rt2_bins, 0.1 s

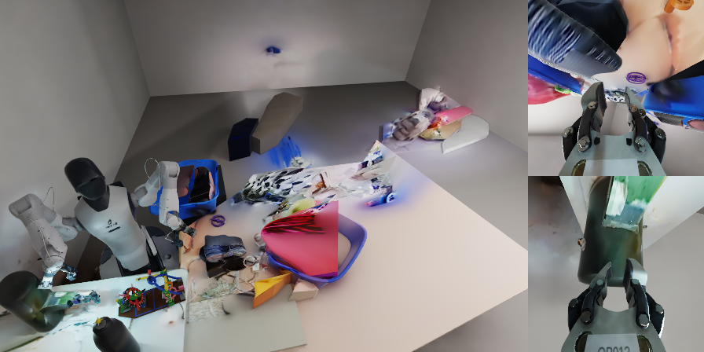R 309 -364 349, -11 -53 -84, 98 -19 -1, 21. L 267 436 208, 2 50 -86, -88 -40 -25, 32. Camera 1532 217 1658, -66 42 -62, 53 85 0

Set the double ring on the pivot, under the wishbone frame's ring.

0 128 128 128 128 128 128 210 120 147 121 117 132 113 188
